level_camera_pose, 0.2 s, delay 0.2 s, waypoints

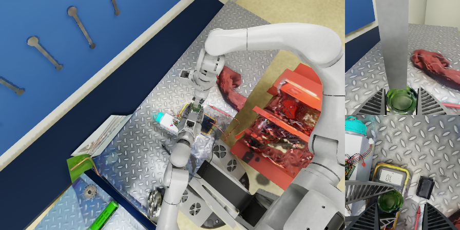R 119 966 370, 0 100 0, 32 0 95, 68. L 113 1014 343, 28 49 82, 95 0 -32, 48. Camera 1164, 0 96 29, 100 0 0
R530741343500600500532500595068 L528754336528549582595500468048

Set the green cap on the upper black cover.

R529742341500600500532500595069 L528754338527550583595500469037
